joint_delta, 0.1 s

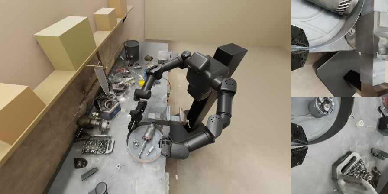R joints 99 -172 -94 -51 -90 39 -20, 691 36 89, 60 28 -75, 48 -88 6, 6. L joints -83 41 -99 -49 30 -31 -90, 473 244 89, -36 -40 -84, -81 58 7, 5. Camera 793 544 1060, -30 -61 -74, -90 44 0

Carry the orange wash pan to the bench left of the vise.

R512483510525514483513494 L519482499536496480505495
